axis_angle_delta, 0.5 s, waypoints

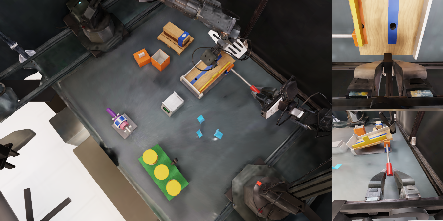R 284 -199 47, 3 91 -41, 100 -5 -5, 14. L 317 -5 89, 37 1 -93, 0 100 1, 14. Camera -187 -190 793, 19 22 -96, 74 -67 -1

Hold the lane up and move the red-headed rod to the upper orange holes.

right position: 0.1 1.9 -0.2; rotation: 0.27 -0.16 0.95 0.4; gripper: 0.0
left position: 0.0 0.0 0.0; gripper: 0.0
